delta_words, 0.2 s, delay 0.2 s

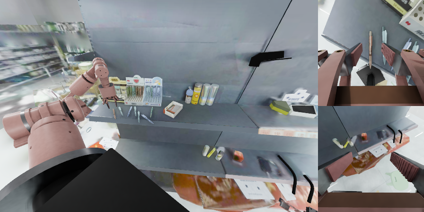R 684 744 157, 39 69 61, 83 3 -56, 81. L -342 459 649, -11 97 23, 90 0 44, 45. Base. Head 34 34. Camera 529, 0 58 82, 100 0 0

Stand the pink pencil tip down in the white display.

R right 0 tipaway 0 L left 3 down 6 away 2 tipnear 2 tipright 1 close 10 B500500500
